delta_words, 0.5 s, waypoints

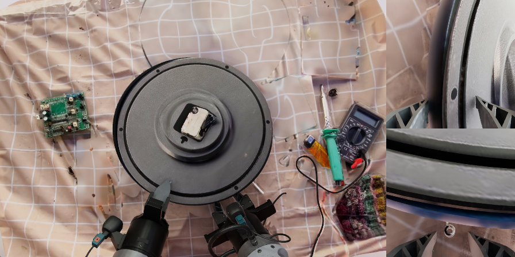R 55 729 -49, -29 77 57, 88 -1 47, 25. L -55 666 -37, 25 69 68, 21 -72 66, 38. Camera 741, -1 99 13, 100 1 0

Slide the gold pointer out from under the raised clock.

R left 3 down 1 away 4 tipaway 0 close 1 L right 0 close 28
